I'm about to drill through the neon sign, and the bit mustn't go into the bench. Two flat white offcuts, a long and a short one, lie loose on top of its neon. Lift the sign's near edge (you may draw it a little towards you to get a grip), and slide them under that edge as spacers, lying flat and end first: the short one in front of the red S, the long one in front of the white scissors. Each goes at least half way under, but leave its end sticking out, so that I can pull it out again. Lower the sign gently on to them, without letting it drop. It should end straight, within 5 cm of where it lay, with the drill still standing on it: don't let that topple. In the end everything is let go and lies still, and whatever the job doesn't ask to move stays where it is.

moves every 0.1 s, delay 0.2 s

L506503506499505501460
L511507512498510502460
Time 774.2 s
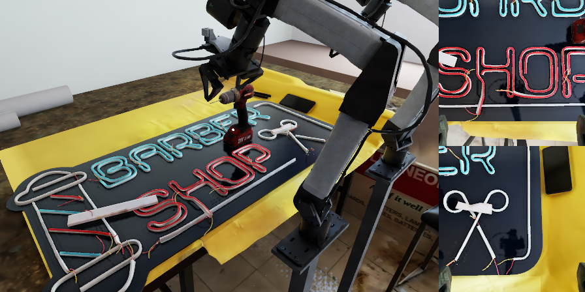C531 R606561503464586537575503566098 L503566415471589536576499565098

L522513523497520503471
L531516531496528505490
L542519540496535506495
L549522544496539506500
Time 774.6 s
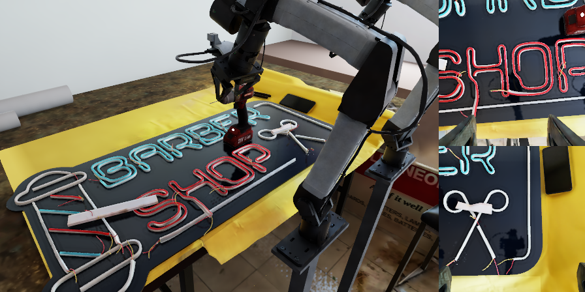C531 R606561503464586537575503566098 L507571420477590536584500554052

L553525547496542505500
L553526547495542504500
L552529548495542504500
L553532548494543503500
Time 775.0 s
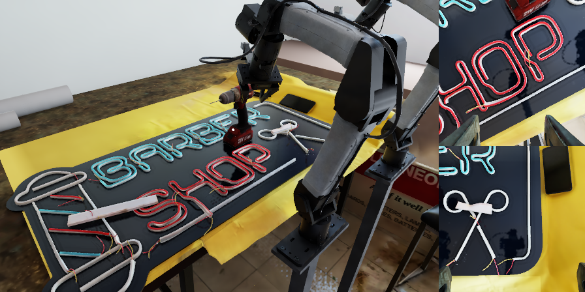C531 R606561503464586537575503566098 L525579435491592538599504514050

L554534546493543502500
L555532545493544501500
L556531544493544501500
L556526544494544500500
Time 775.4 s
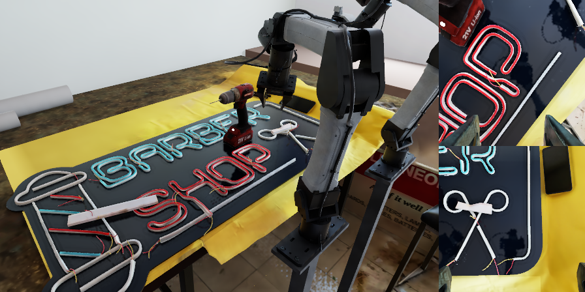C531 R606561503464586537575503566098 L544592450504596528595505468050

L550526546495541499500
L543528547495537498500
L527532547495529498500
L516534547495522498500
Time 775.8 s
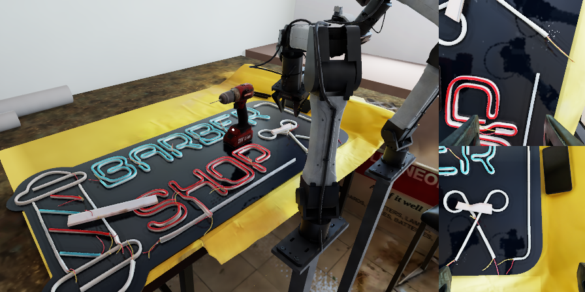C531 R606561503464586537575503566098 L561603466513598516572502431050

L502533544495514498500
L493532541495509498500
L488529535495505497500
L484528532495502497500
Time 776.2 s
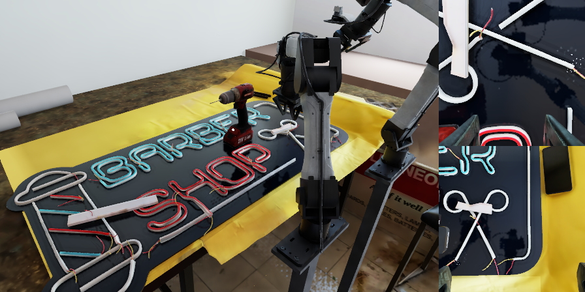C531 R606561503464586537575503566098 L565616485514598511556501417050

L485522525496500497500
L489517520498499497500
L497509505497500497500
L501504496496501497500
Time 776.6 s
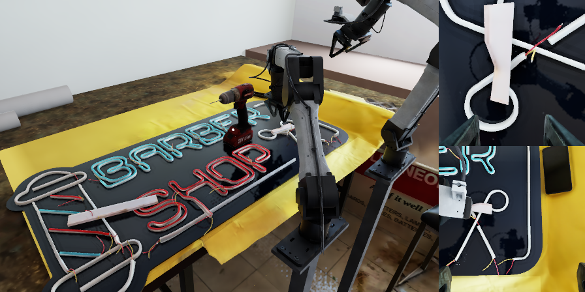C531 R606561503464586537575503566098 L560625500514598512555502417050

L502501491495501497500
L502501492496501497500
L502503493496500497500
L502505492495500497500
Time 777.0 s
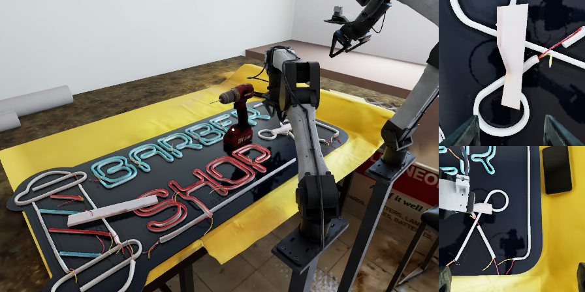C531 R606561503464586537575503566098 L559625502514598513555503417050

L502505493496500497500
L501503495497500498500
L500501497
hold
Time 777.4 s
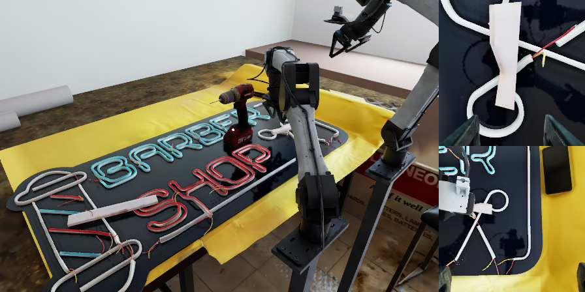C531 R606561503464586537575503566098 L560626501516598509555499417050

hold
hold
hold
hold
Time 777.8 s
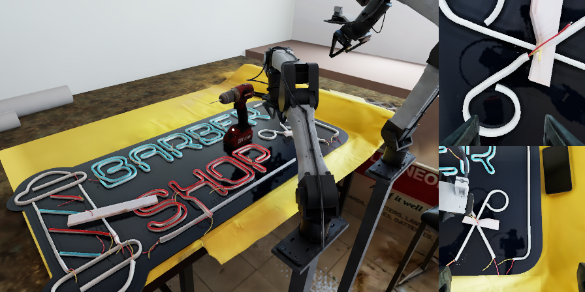C531 R606561503464586537575503566098 L560626500517598508555498417050

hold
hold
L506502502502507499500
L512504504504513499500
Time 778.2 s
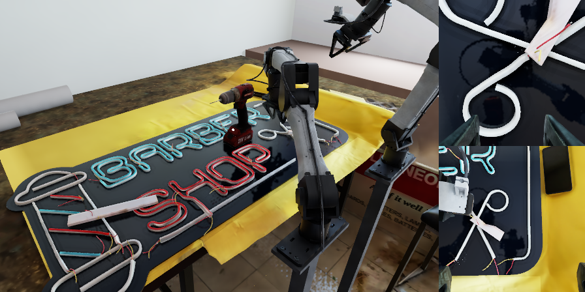C531 R606561503464586537575503566098 L560626500517598508555498417050

L525510505506526498500
L537513506508536498500
L545513508510541498500
L551516508510541497500
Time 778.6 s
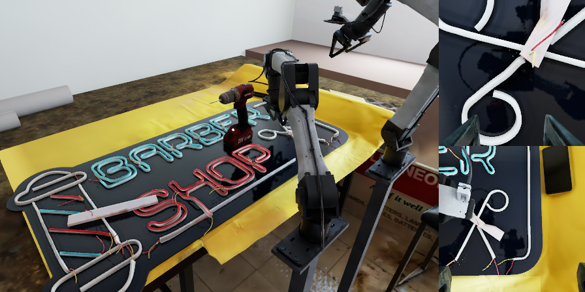C531 R606561503464586537575503566098 L562629500519598508544499410050

L538524507506529498500
L523530506504517499500
L510527501501508500500
L504521498499503500500
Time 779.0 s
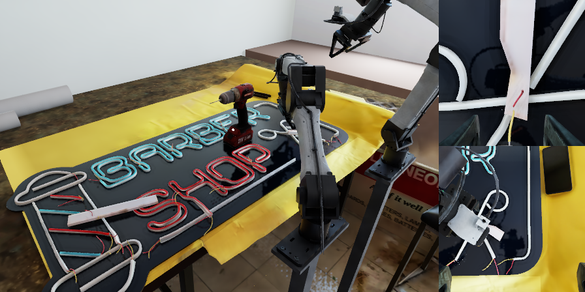C531 R606561503464586537575503566098 L576633502524597507510505401050

L504509501
L504504502
L504503501
L504503500
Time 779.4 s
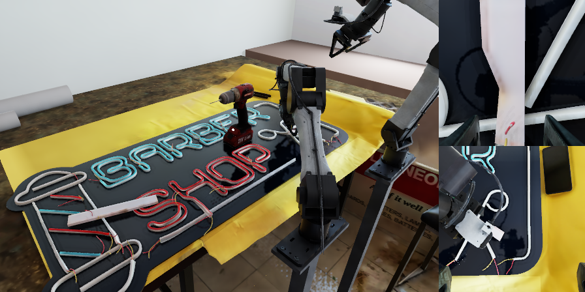C531 R606561503464586537575503566098 L577639501524597505506504400050

L504502500
L504502500
L503502500
L502501500
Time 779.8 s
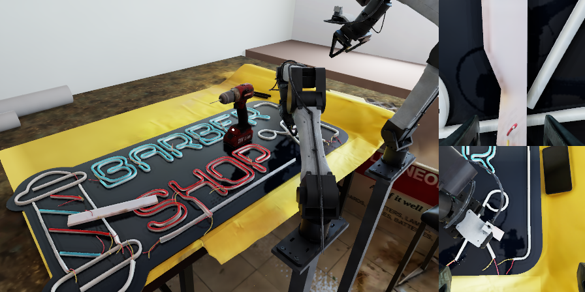C531 R606561503464586537575503566098 L577640501524597505506504400050

hold
hold
R500500500500500500460 L501500499500500500460
R500500500500500500460 L501500499500500500460
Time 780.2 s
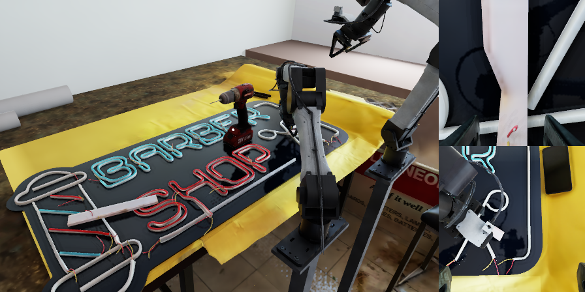C531 R606561503464586537575503566098 L577640501524597506506504400050

R500500500500500500460 L501500499500500500469
R500500500500500500469 L501499499500500500477
R500500500500500500479 L501499499500500500477
R500500500500500500494 L501499499500500500477
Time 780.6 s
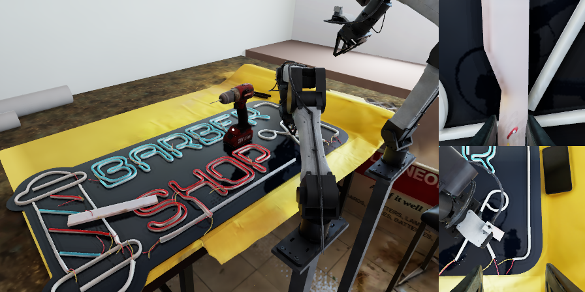C531 R606561503464586537575503566042 L577640501524597505506504400023

hold
hold
hold
hold
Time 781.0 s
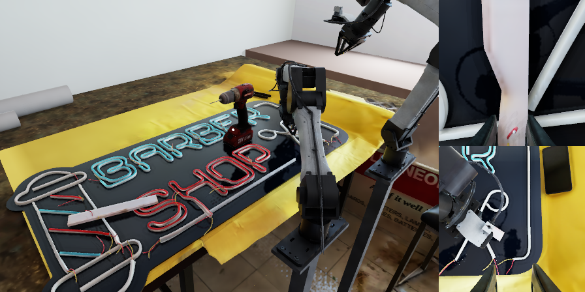C531 R606561503464586537575503566028 L577640501524597506506504400023

hold
L500491500
L500483500
L494473492503495500490
L487468485506491499490
L476469463506486499490
L468462459510483500490
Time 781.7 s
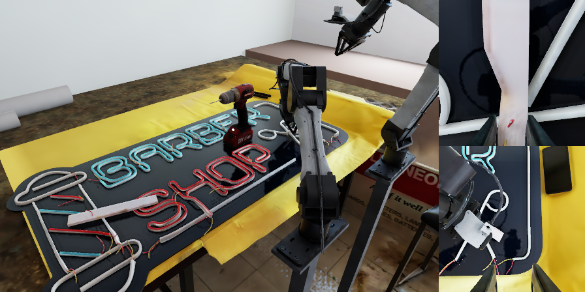C531 R606561503464586537575503566028 L577639498524597504507502400023

L459464454510479500490
L456468455511478500490
L455474454509476500490
L455478452508474500490
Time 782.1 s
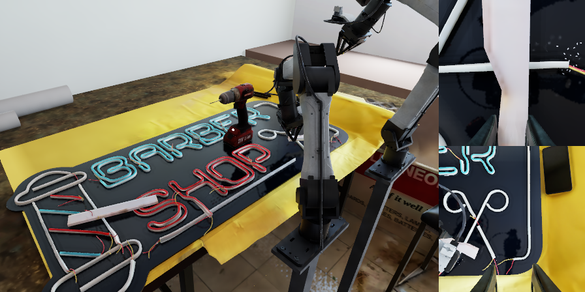C531 R606561503464586537575503566028 L569633476524597504522499402023

L453480454507471500490
L451482453507469500490
L448484453506466500490
L447486452505464500490
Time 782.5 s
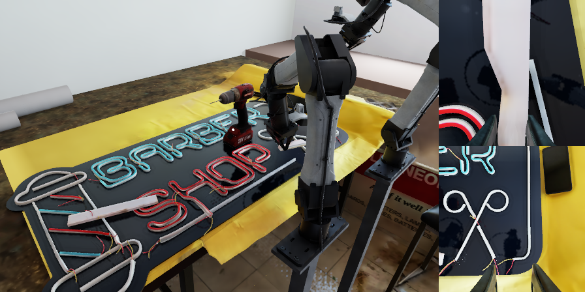C531 R606561503464586537575503566028 L555630454523597512546500411023

R495507496501495498500 L446488453505463500490
R491513491502490496500 L446490452504462500490
R483525483503481492500 L446491452504463500490
R477531477505474490500 L446491452504463500490
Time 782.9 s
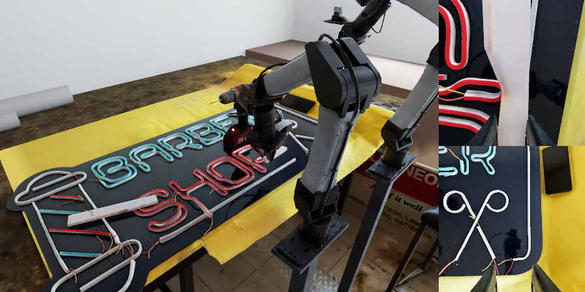C531 R605562503464586536574503567028 L538628435517596520576500435023

R471539469505467488500 L448492449504464500490
R468545465505464487500 L450492446503465500490
R465550461504461487500 L455493442503467501490
R464552461504461487500 L459494440503468501490
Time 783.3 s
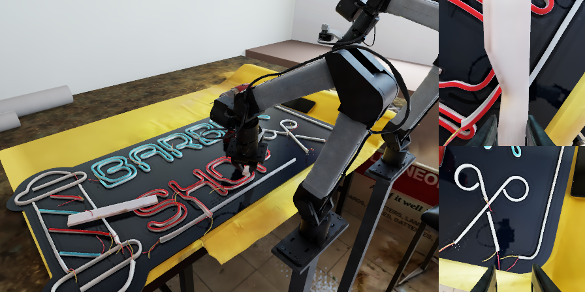C531 R597574494465590525553496585028 L520627417507596528596500474023

R464552460504460487500 L467496435502471501490
R463555460503460486500 L472497432502473501490
R463558460502460486500 L480498430502476502490
R464558459502460486500 L486500428501478502490
